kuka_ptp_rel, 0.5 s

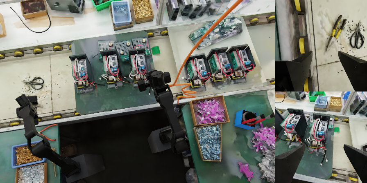R joints 1 70 74 -45 1 -1, 350 -305 353, 75 -1 -66, 1 -100 2, 86. L joints 17 118 86 -36 -10 -59, 445 474 126, 32 27 -91, 94 -23 26, 58. Camera -48 -95 1468, 29 -9 -95, -31 -95 0

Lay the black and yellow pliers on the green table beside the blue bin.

R: GRIP(86.0)
L: PTP_REL {A1 0.86, A2 21.99, A3 26.14, A4 -4.28, A5 -0.81, A6 19.10}
